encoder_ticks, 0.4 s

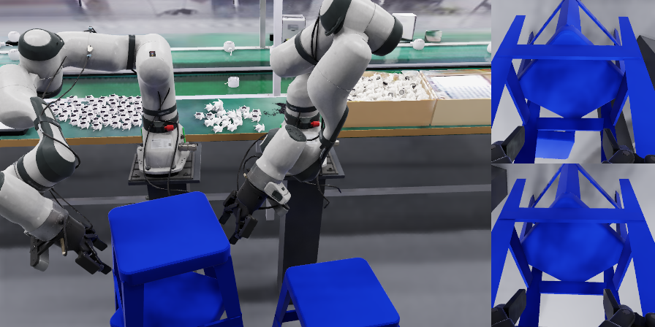R joints 30 -45 137 -149 14 197 -121, -422 33 -5, -16 54 -82, -96 -29 0, 89. L joints -84 -79 -112 -106 -48 111 78, -513 345 -2, 17 -54 -83, 96 29 1, 89. Camera -1451 34 891, 84 -5 -54, -6 -100 0
2389,1531,3601,353,2202,4292,669,89,1097,1146,772,843,1503,3306,2930,89

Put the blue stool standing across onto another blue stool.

2342,1507,3604,395,2176,4291,668,89,1104,1148,765,810,1502,3340,2947,89
